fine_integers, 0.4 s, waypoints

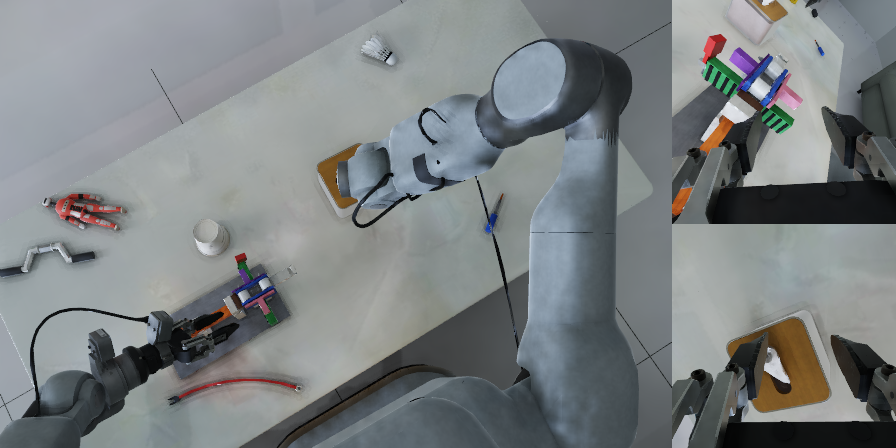R 442 -272 147, 18 -20 -96, -89 38 -24, 54. L 340 126 168, 4 -88 -47, -69 -36 63, 50. Camera 143 0 1365, 21 -12 -97, -48 -88 0
44225,-27216,14680,-16794,25730,-4100,5368,33987,12630,16766,19554,-7630,5048,4979

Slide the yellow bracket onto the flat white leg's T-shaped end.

46158,-40948,13220,-22443,21807,-5960,5470,35818,13617,17189,20054,-12661,5399,5020
